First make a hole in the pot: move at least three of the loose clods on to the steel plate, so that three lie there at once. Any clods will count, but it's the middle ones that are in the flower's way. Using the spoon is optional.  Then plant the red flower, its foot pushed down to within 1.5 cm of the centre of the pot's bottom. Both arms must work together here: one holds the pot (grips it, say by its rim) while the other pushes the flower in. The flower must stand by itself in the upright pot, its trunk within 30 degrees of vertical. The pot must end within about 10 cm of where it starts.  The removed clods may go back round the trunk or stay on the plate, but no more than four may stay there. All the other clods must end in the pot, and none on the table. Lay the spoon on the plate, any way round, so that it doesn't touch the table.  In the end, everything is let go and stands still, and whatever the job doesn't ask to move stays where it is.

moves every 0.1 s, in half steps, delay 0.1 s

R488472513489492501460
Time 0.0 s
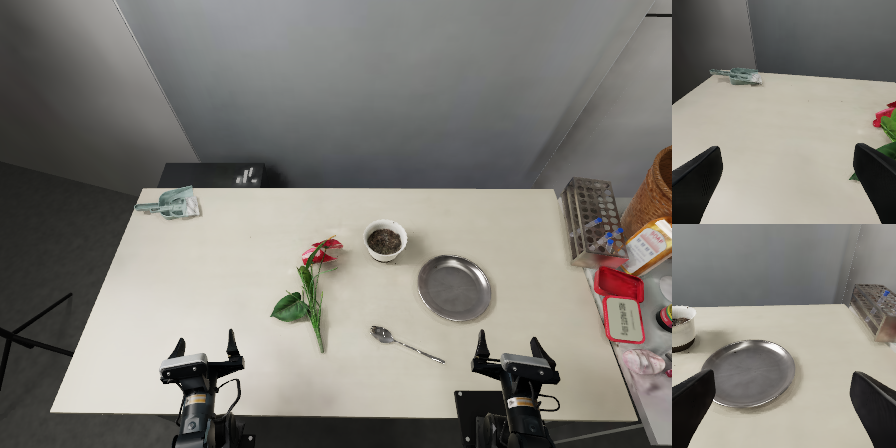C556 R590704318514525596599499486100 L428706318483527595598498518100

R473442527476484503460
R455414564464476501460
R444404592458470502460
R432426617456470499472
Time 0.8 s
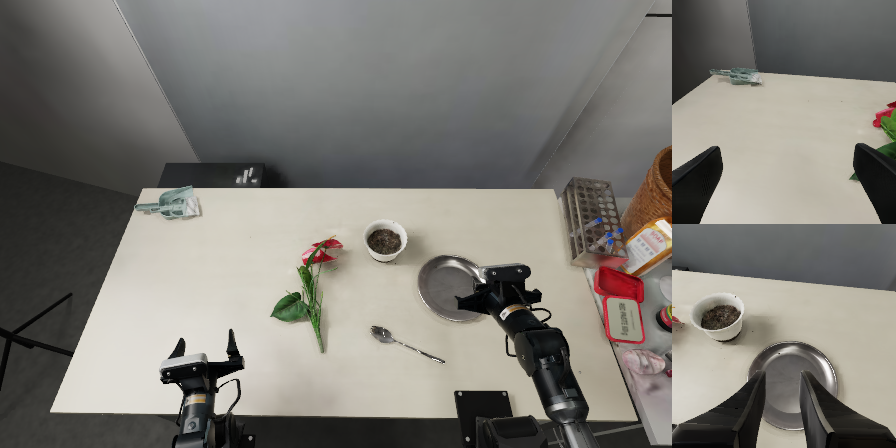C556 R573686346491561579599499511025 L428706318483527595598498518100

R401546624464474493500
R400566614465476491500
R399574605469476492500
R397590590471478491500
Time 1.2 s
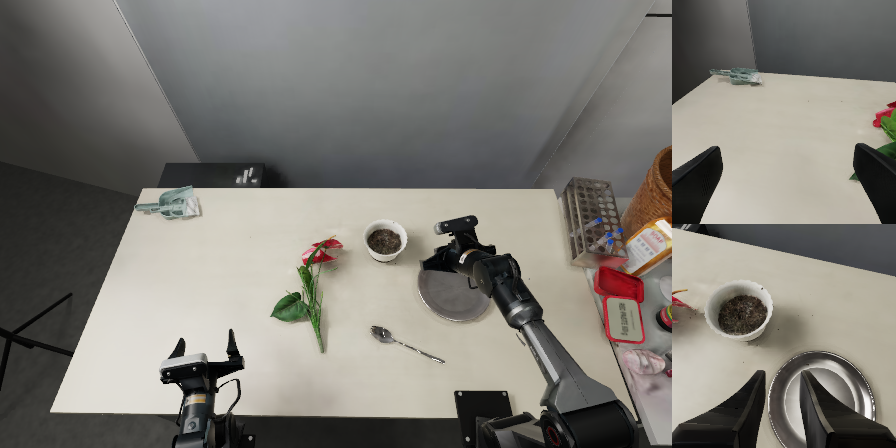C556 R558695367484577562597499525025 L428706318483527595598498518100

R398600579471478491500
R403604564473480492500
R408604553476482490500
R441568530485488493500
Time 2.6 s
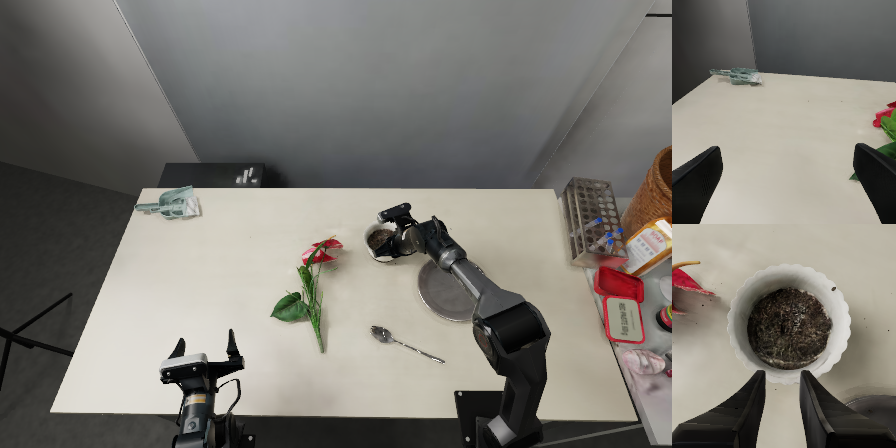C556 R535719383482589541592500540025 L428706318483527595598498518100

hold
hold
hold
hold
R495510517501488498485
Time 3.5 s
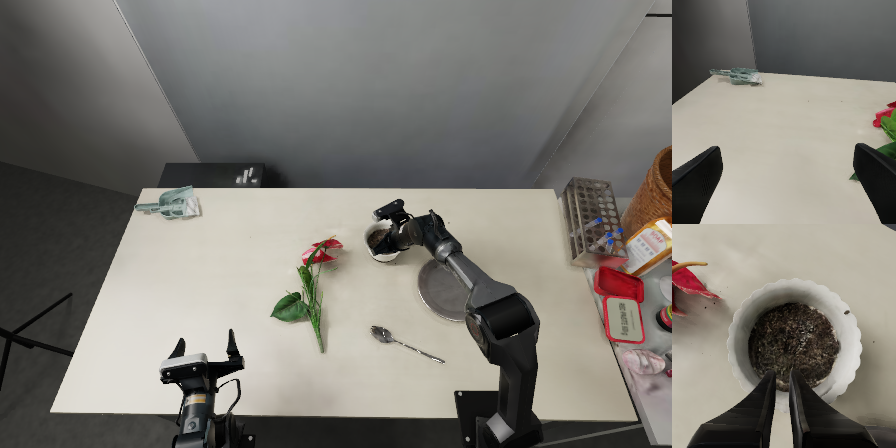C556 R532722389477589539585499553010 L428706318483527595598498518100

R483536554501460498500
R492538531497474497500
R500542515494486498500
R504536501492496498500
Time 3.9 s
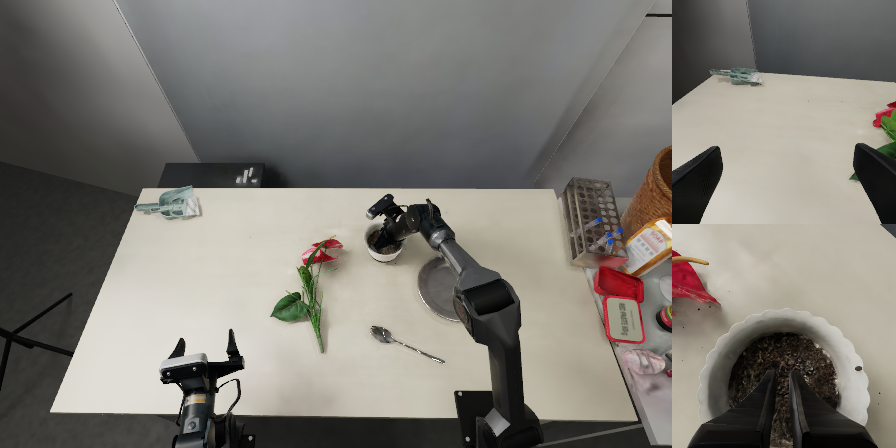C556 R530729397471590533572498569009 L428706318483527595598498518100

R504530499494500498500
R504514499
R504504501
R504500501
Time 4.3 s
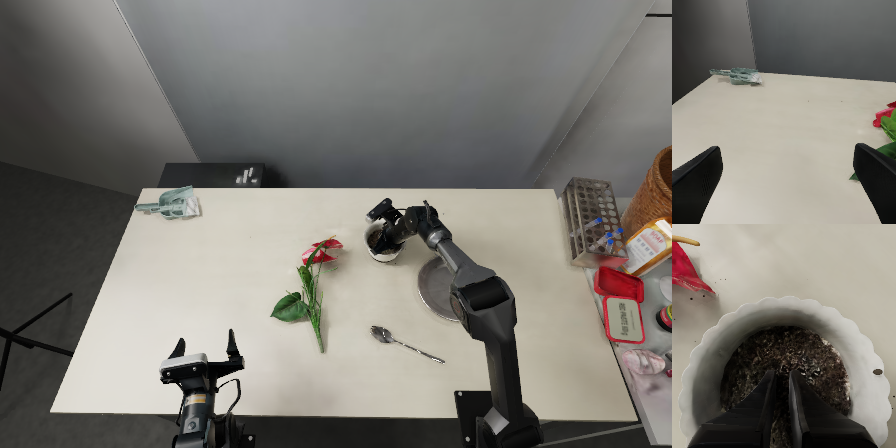C556 R530734396471591529572500570009 L428706318483527595598498518100

R504498501
R504498501
R504498501
R504498501
R504498501
R504498501
R504500501
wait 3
R504508499498500499500
R505518497496500499500
R505518497
R503516497
R501510498
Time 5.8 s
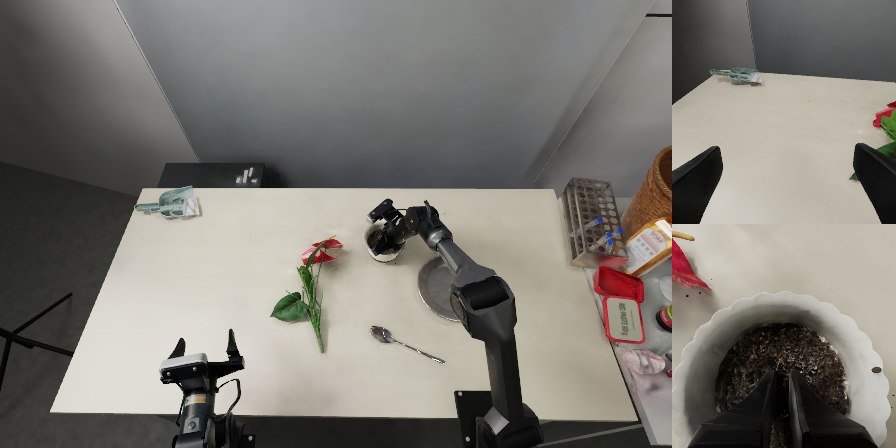C556 R531735397471591529572500570009 L428706318483527595598498518100

R501508498
R501508498498502499518
R501506498498502499518
R501506498498500499508
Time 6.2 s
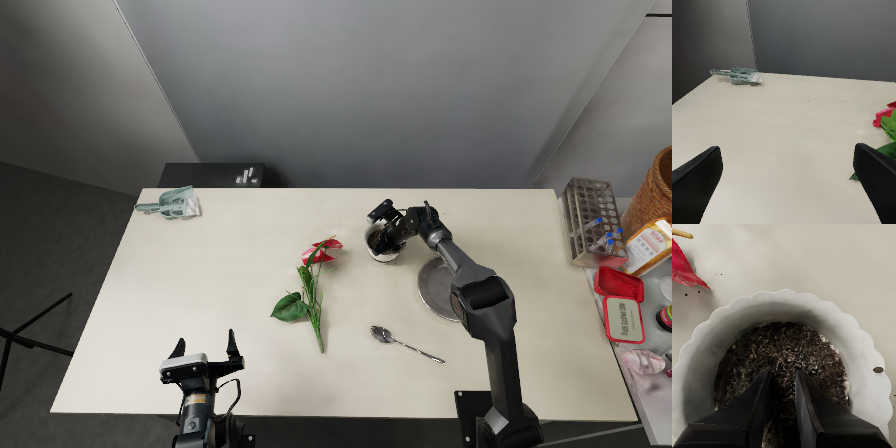C556 R531736397471591529572500570022 L428706318483527595598498518100

R501506498
R499506497
R499506497
R504508495497502501493
R507510492498502499493
R510510488
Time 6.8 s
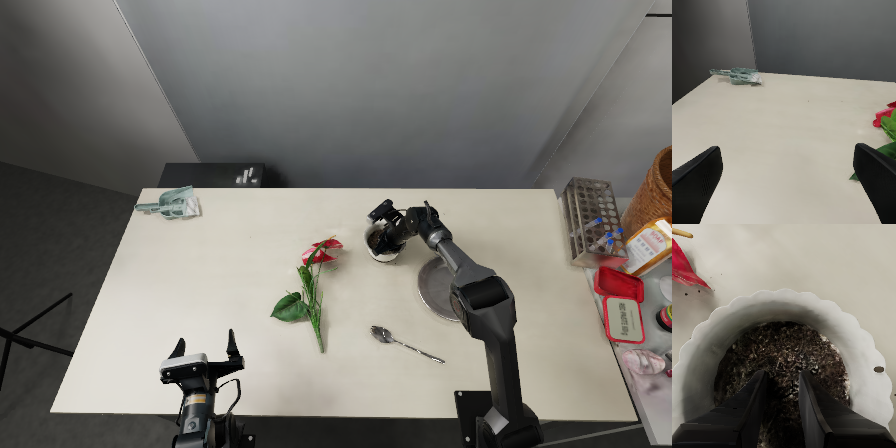C556 R531736396472592528572501570022 L428706318483527595598498518100

R510506488
R507506490
R504506493
R501510496496500501500
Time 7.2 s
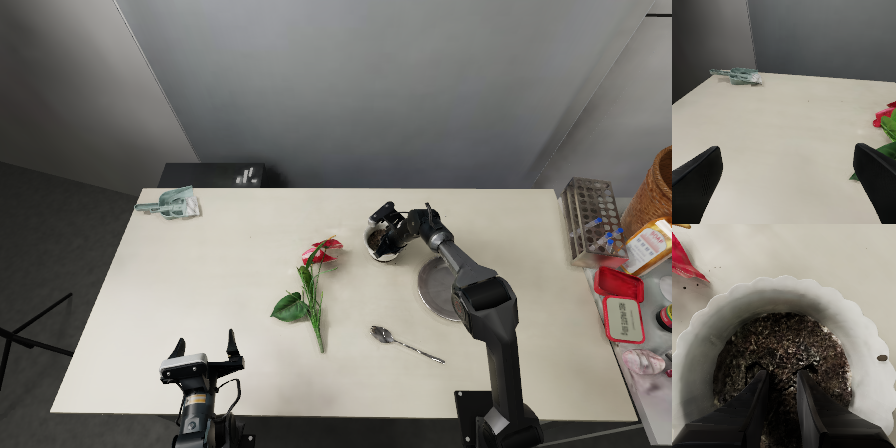C556 R532737395472591529572500570020 L428706318483527595598498518100

R498514499
R495516503
R492518504
R494518500
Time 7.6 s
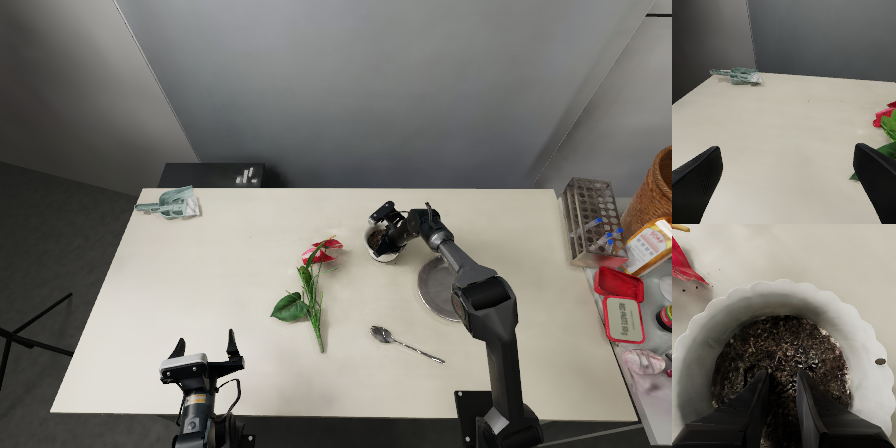C556 R532737396471591529572501569020 L428706318483527595598498518100

R497518497494500498500
R497518495494500498500
R498518493494500498500
R498518493494500498500
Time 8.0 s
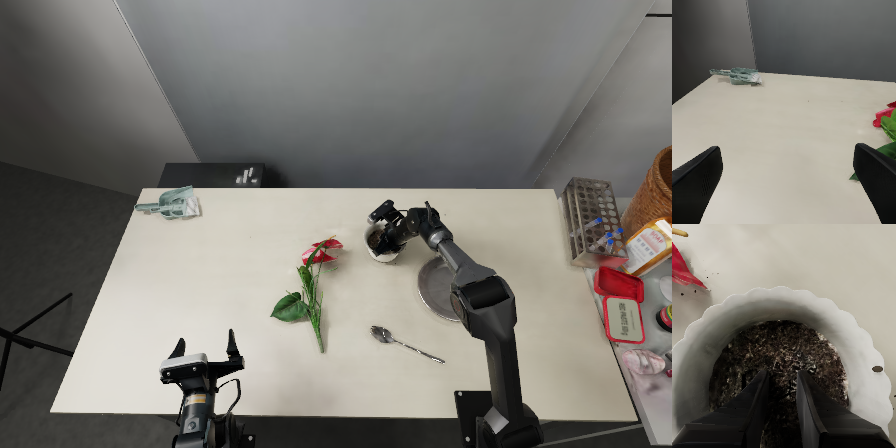C556 R531737397471591529572500570020 L428706318483527595598498518100

R498518493494500498500
R498518493494500498500
R499518491494500498500
R499518491494500498500
R499516491494500498500
R499516491494500498500
R499516491494500498500
R498516493494500498500
R498518493494500498500
R499516491
R499516491
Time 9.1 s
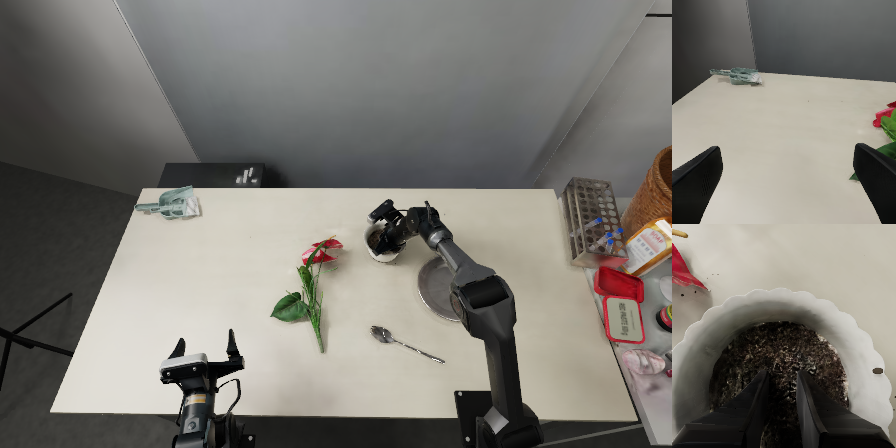C556 R531737397471591529572501570020 L428706318483527595598498518100

R500516492
R500494492
R499474491
R503442490
R504412493
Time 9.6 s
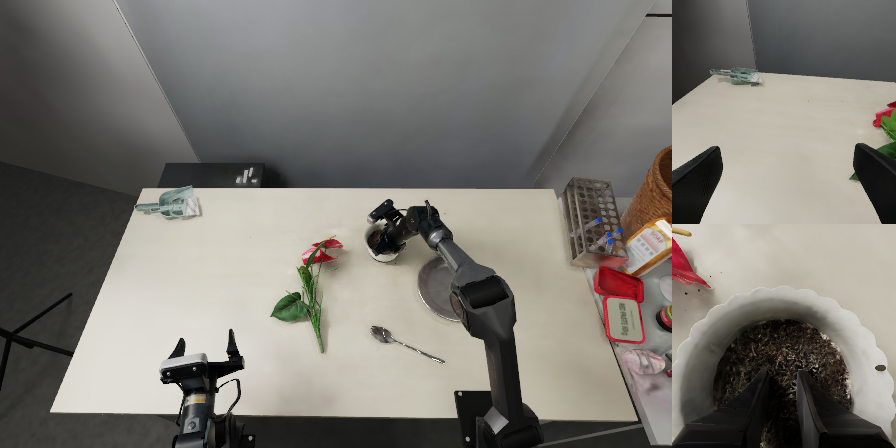C556 R531736396471592526572503570020 L428706318483527595598498518100

R515412486
R527422479508500500500
R526448485510502501500
R519474491506502500500
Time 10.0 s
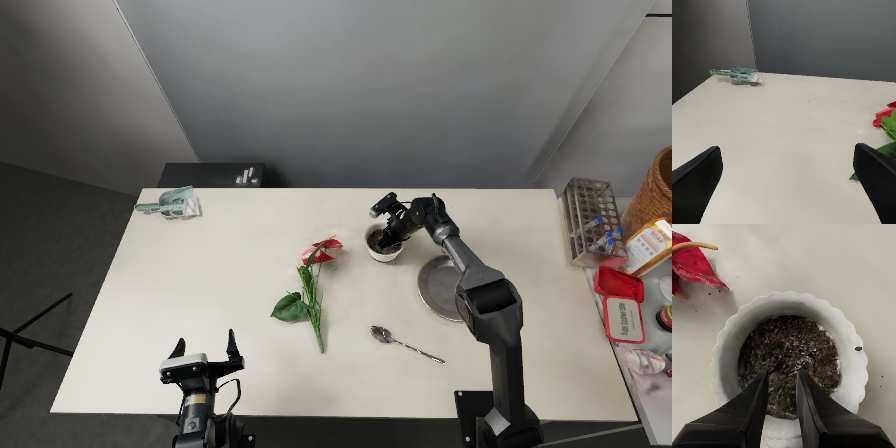C556 R533725393471592525572503570020 L428706318483527595598498518100

R510484503506500500500
R505484506506498500500
R504482508508500500500
R504482508508500500500
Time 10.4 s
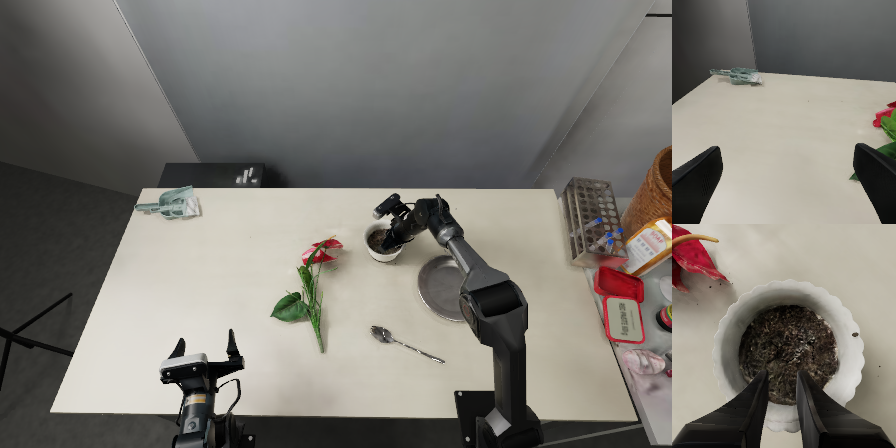C556 R534725392472593525572503569020 L428706318483527595598498518100

R505482506506500500500
R505482506506500500500
R502482507506500500500
R505482506506500500500
R505482506506500500500
R503482505506500500500
R505482506506500500500
R490494520512500502490
R477506535516500503490
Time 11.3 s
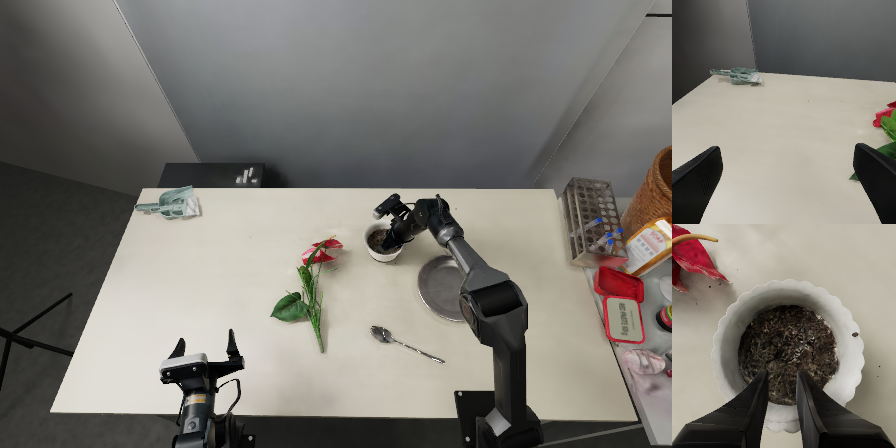C556 R534725392472592525572503569018 L428706318483527595598498518100

R472520537516500503495
R471530533513498504500
R481526521508498502500
R487520515504498501500
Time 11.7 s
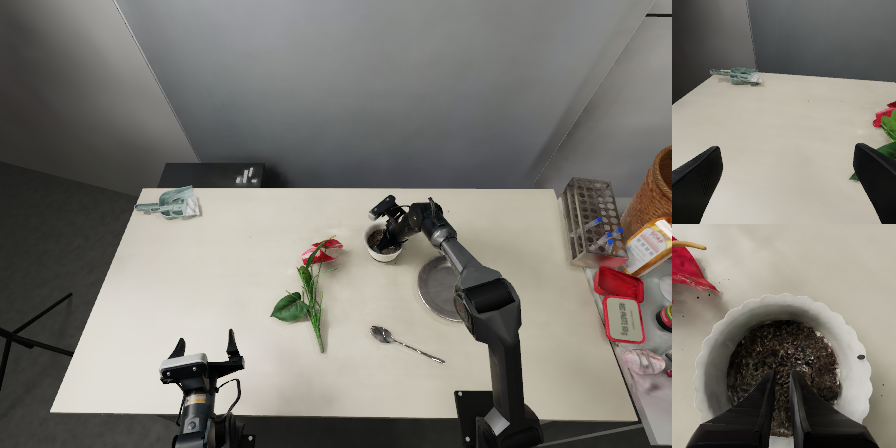C556 R531731396471591529572501569010 L428706318483527595598498518100

R491514508
R491508508504500501500
R491498508
R492494506
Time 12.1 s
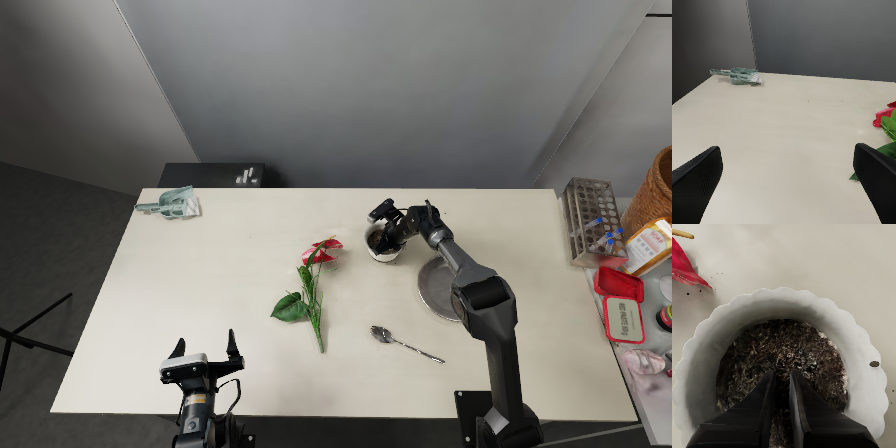C556 R531735396472592528572501569010 L428706318483527595598498518100

R492492506
R492492506
R492492506
R492490506
R492490506
R494492505
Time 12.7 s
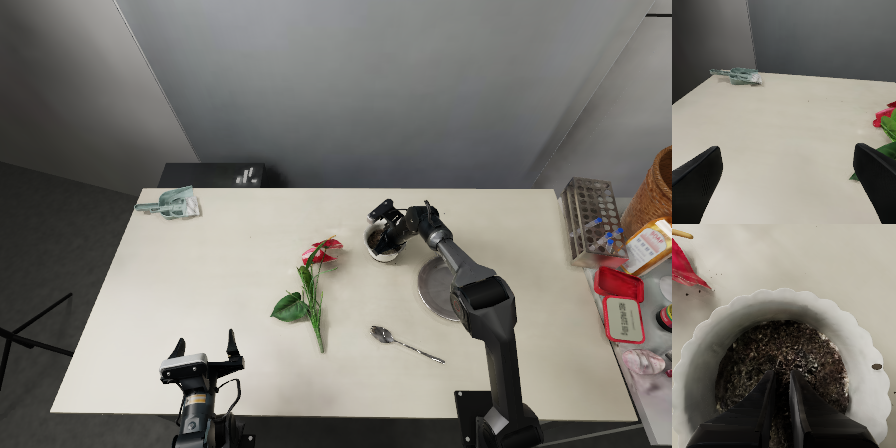C556 R531735396472592528572501569010 L428706318483527595598498518100

R494492505
R495492503
R495492503
R495492503
R495492503
R495492503
R495492503
R495492503
R495492503
R497492503
R497494501
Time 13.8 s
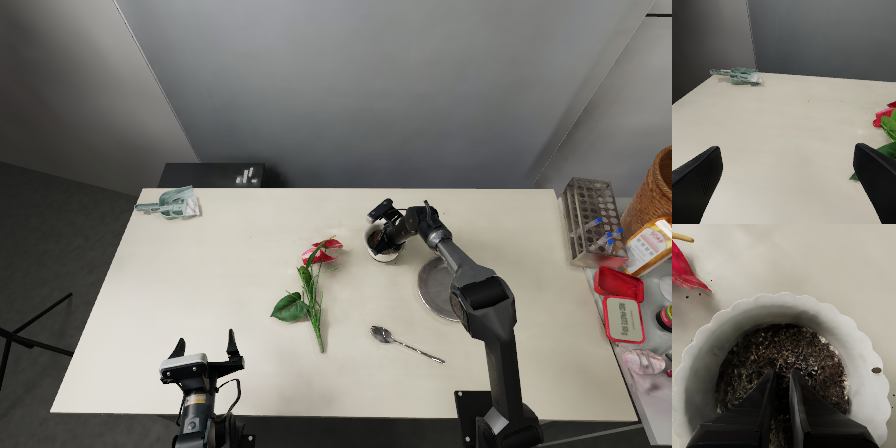C556 R531735397471591529572500569010 L428706318483527595598498518100

R497494501
R500494500
R500494500
R500494500
R500494500
R500494500
R500496500
R500496500
R500496500
R500496500
R498496499
R498496499
hold
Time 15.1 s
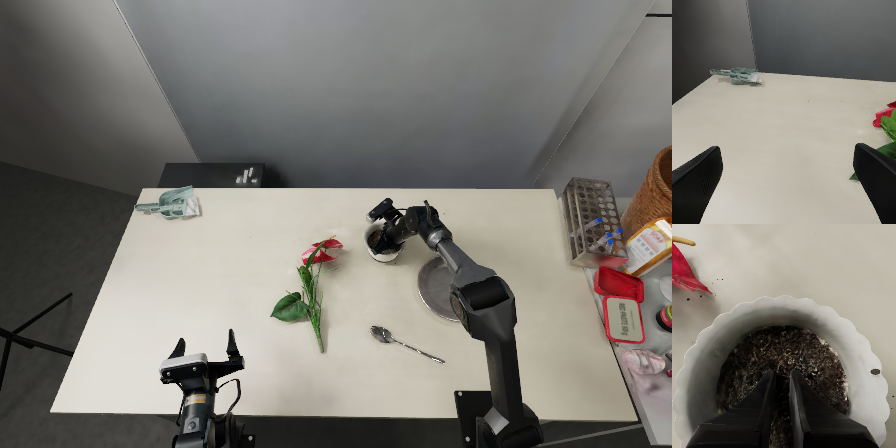C556 R530735397471591530572500569010 L428706318483527595598498518100

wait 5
R501510498496500499500
R501520498
R501518498
R501518498
R501518498
R503518499
R503518499
R503518499
R503518499
R503518499
R503514499
R501508498
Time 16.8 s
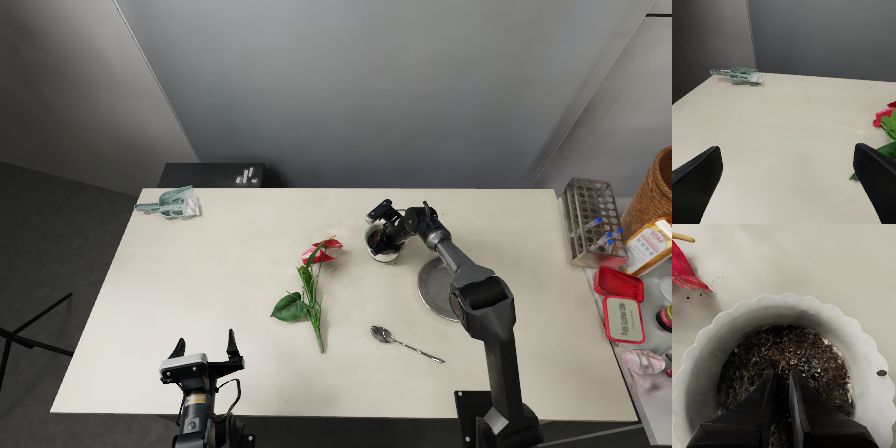C556 R530736397471591529572501569010 L428706318483527595598498518100

hold
hold
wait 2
R500502500497500501506
R500502500497500501506
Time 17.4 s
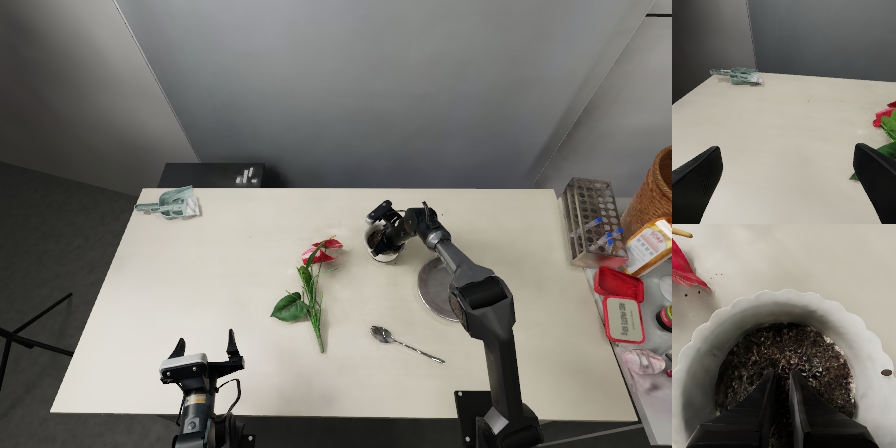C556 R530737396471591528572501569012 L428706318483527595598498518100

hold
hold
hold
hold
hold
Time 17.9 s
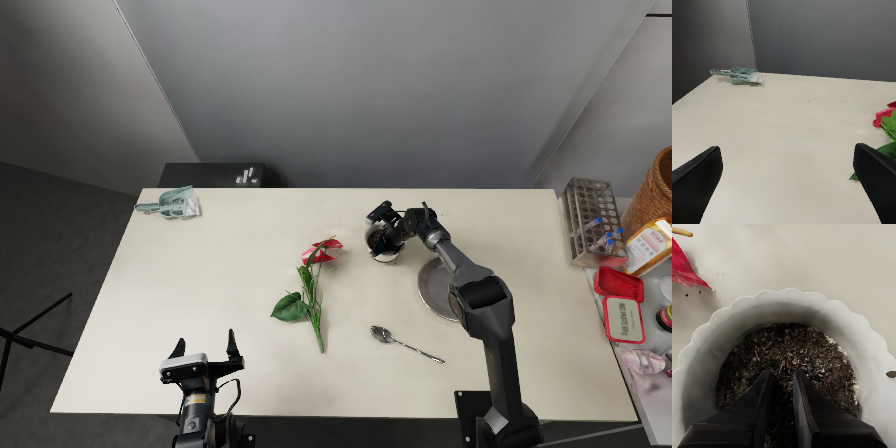C556 R530737396471592528572502569016 L428706318483527595598498518100

hold
hold
hold
hold
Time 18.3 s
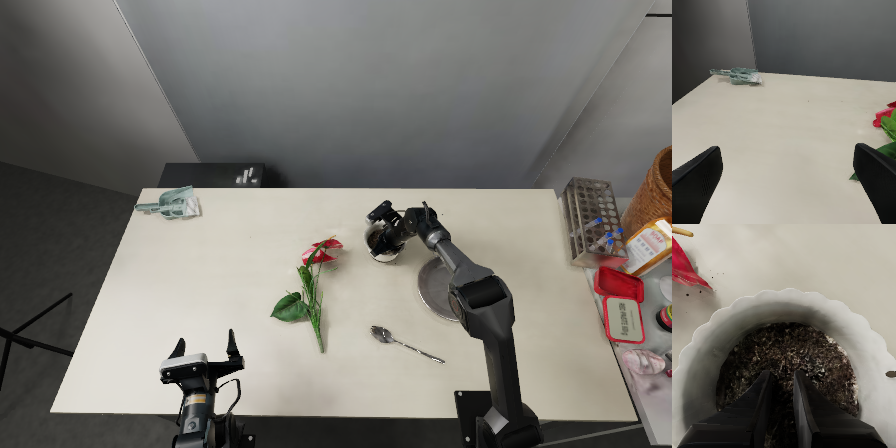C556 R530737396471592527572502569016 L428706318483527595598498518100

hold
hold
hold
R502502501500500500509
R504502501500500500509
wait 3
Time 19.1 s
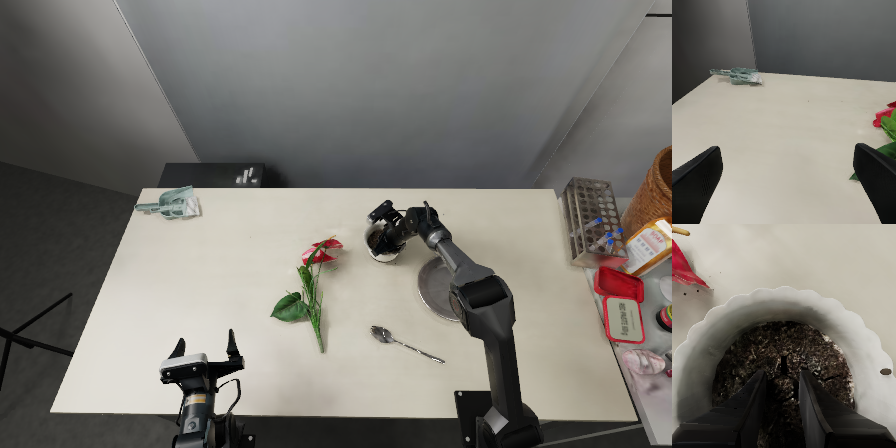C556 R531737396471592528572502569024 L428706318483527595598498518100

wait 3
R501500496500500500495
R506502494500500500495
R507502490
R510500486
R509496490
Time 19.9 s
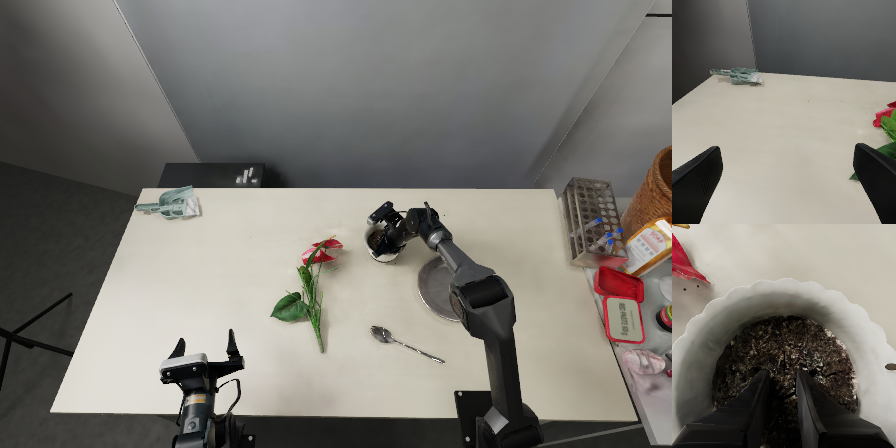C556 R531738395471592527572503570020 L428706318483527595598498518100

R506494495
R499498502
R496502505501500498500
R496502507
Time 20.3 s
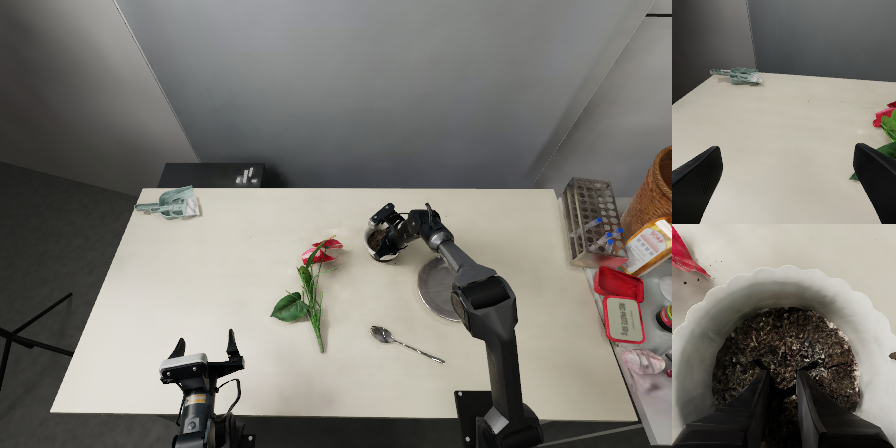C556 R532738395471592526572503570020 L428706318483527595598498518100

R491504510
R492504504
R494502500
R496500499
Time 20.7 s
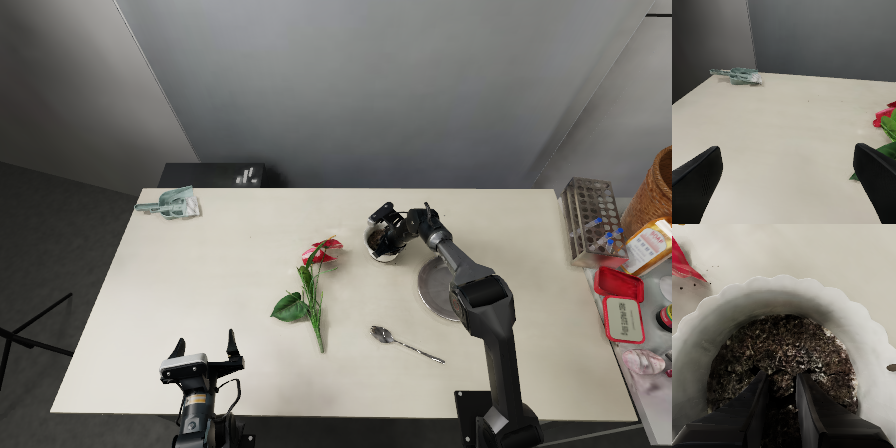C556 R531739396471592527572503570020 L428706318483527595598498518100

R496500499
R496500499
R496500499
R496500499
R496500499
R497500497
R497500497
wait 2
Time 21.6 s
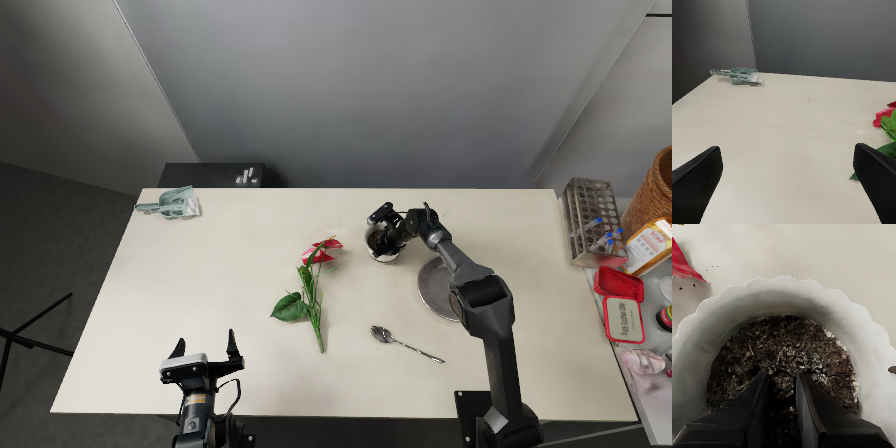C556 R531739396471592526572503570020 L428706318483527595598498518100

hold
hold
hold
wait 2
R500500500500500500487
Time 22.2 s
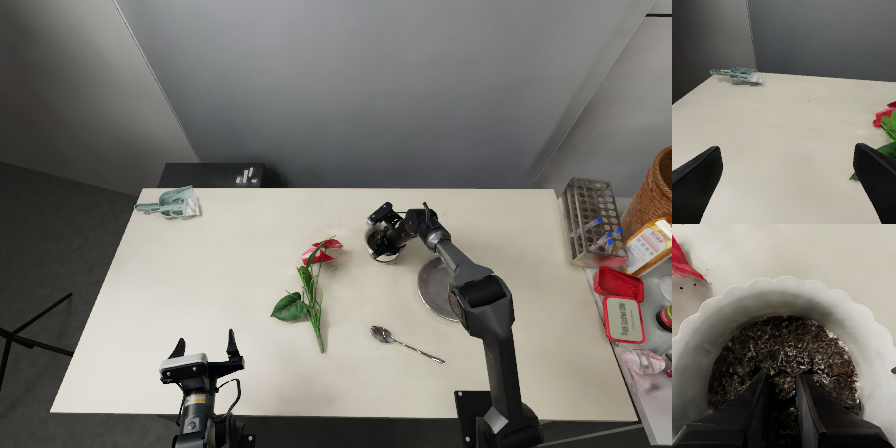C556 R531739396471592526572502570020 L428706318483527595598498518100

R500500500500500500487
R500500500500500500494
R500500500500500500494
R500500500500500500494
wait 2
R497476501
R496452505504500501490
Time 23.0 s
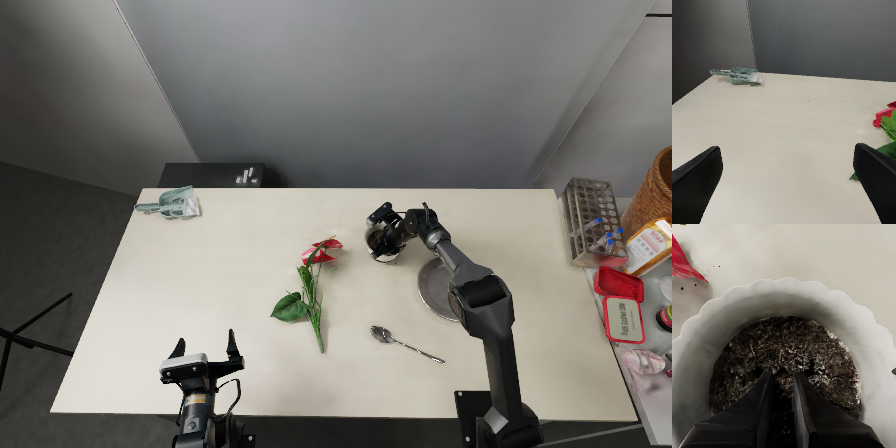C556 R531739396471592526572502570014 L428706318483527595598498518100

R505420497
R516394490506500502490
R529396482
R540412479
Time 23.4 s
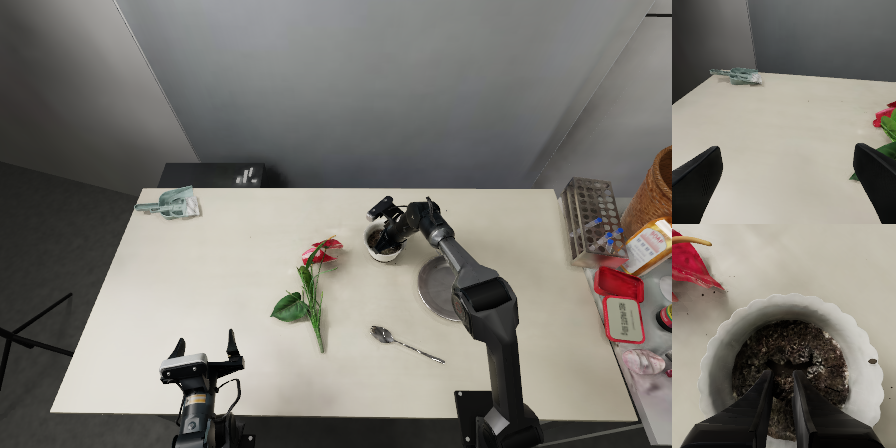C556 R531728394471592526571502570014 L428706318483527595598498518100

R534448485
R524480491
R513498493
R509500497
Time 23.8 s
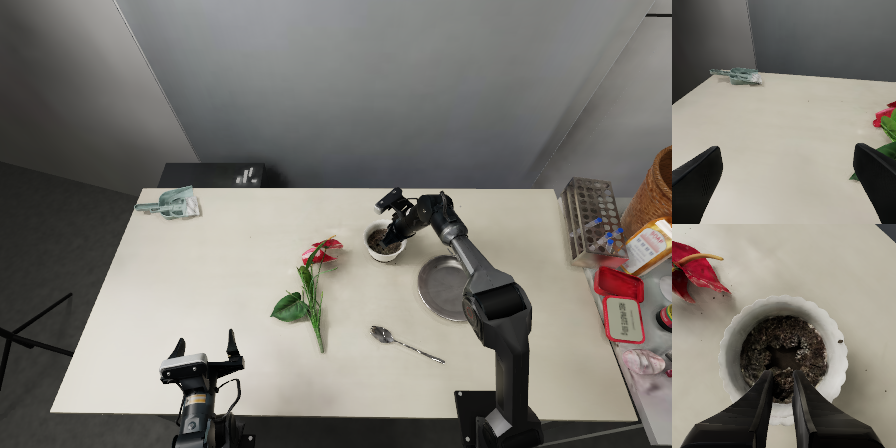C556 R534719393470591529572501570014 L428706318483527595598498518100

R509500497
R509498499
R509498499
R509496499
R509496499
R509496499
R509496499
R509498499
R508496500
R506496502
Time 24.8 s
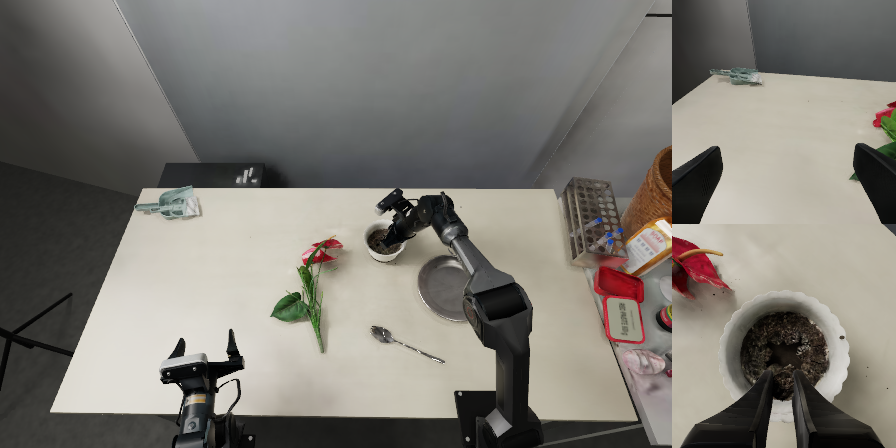C556 R535720392471591528572502569014 L428706318483527595598498518100

R504498501
R504496501
R504496501
R504498501
R504496501
R504496501
R504496501
R504496501
R504496501
R504498501
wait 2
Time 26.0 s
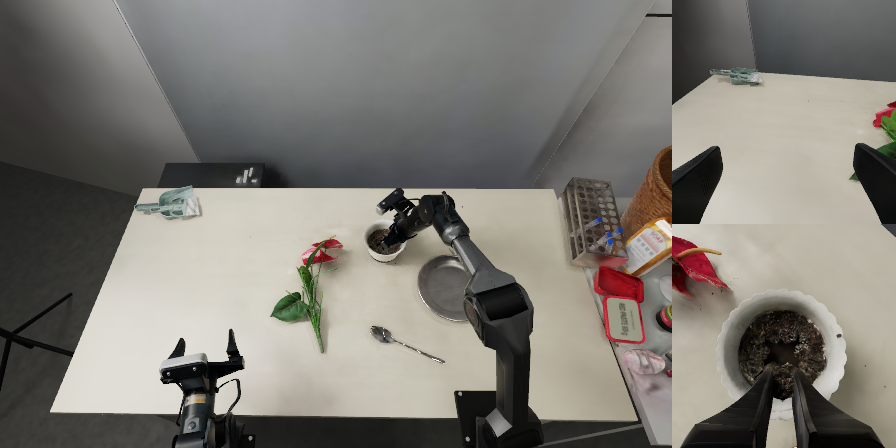C556 R535720392471591528572501570014 L428706318483527595598498518100

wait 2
R527500487497496497490
R556502475495494494490
R598504459494488494490
R622506450494484494490
